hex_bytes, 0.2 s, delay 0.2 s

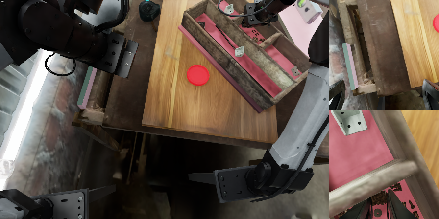R 329 532 512, -8 93 36, 97 -1 22, 19. L -94 358 243, 14 89 43, 94 2 -34, 90. Camera 598, 6 95 32, 100 -6 0

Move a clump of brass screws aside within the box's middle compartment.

7FF80B7F7800800800A6880080080080080080013B
